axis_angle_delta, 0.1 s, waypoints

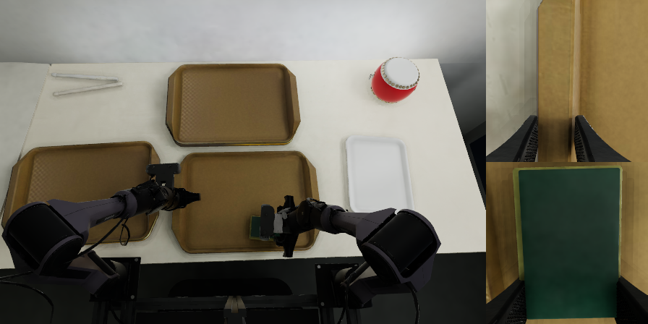R 141 -133 23, 1 25 -97, 100 -4 0, 56. L 217 166 38, 26 -7 -96, 7 -99 10, 27. Camera -12 -13 942, 36 -1 -93, 3 -100 2

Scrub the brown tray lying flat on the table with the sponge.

right position: 0.0 -6.0 -0.5; rotation: -0.76 0.61 0.22 1.3; gripper: 1.6
left position: 0.0 0.0 -0.2; rotation: 0.81 0.19 -0.56 0.4; gripper: 0.0
